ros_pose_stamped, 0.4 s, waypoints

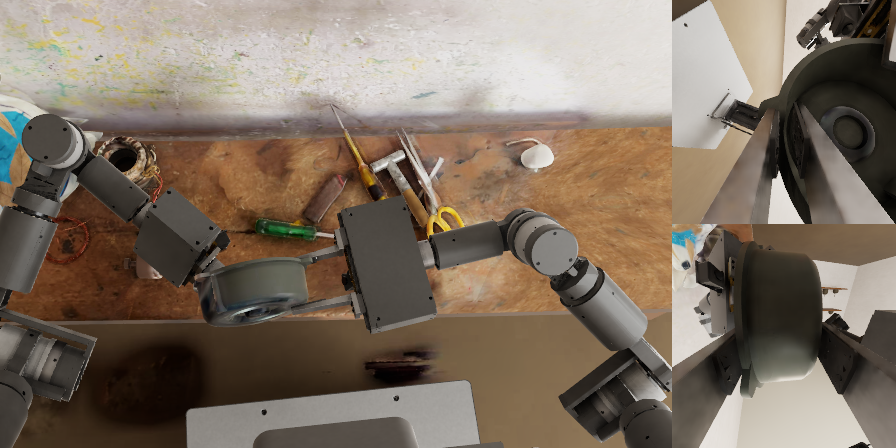R 300 28 329, -14 99 -1, -99 -14 -3, 50. L 307 103 268, -67 -70 -26, 2 -36 93, 9. Camera 76 0 1195, 33 -3 -94, -10 -100 0
right_pose: {position: {x: 0.3000, y: 0.0277, z: 0.3286}, orientation: {x: -0.544, y: 0.457, z: 0.526, w: 0.468}}
right_gripper: {position: 0.0505}
left_pose: {position: {x: 0.3069, y: 0.1032, z: 0.2682}, orientation: {x: 0.769, y: -0.196, z: -0.301, w: 0.528}}
left_gripper: {position: 0.0087}

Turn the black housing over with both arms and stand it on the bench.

right_pose: {position: {x: 0.3065, y: 0.0287, z: 0.3187}, orientation: {x: -0.591, y: 0.394, z: 0.453, w: 0.539}}
right_gripper: {position: 0.0097}
left_pose: {position: {x: 0.3302, y: 0.1057, z: 0.2648}, orientation: {x: 0.808, y: -0.265, z: -0.211, w: 0.482}}
left_gripper: {position: 0.0000}
